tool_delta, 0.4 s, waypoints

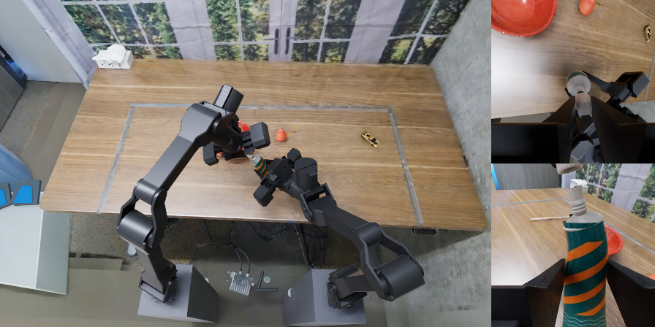R 39 799 433, -67 35 65, 65 -14 75, 36. L -4 713 431, 44 88 16, 89 -46 7, 13. Camera 934, -1 87 49, 100 1 0

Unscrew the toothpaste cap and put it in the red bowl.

R501500500501500499464 L552486502510500501487
